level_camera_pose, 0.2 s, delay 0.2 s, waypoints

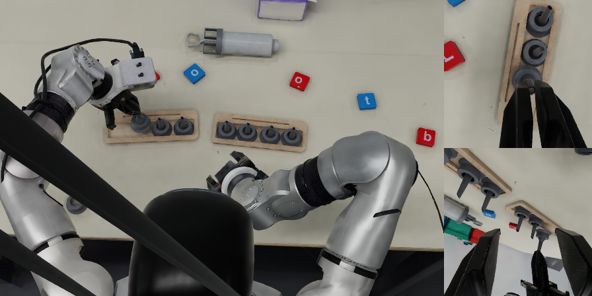R 1 865 346, -28 73 62, -71 28 -65, 49. L -153 874 463, 44 90 6, 21 -3 -98, 6. Camera 955, 0 91 40, 100 0 0
R500716337472573562429528435049 L462719366544590506521497402006

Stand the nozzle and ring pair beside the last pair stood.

R500716336472574561430528434050 L462719366543590507521497402000
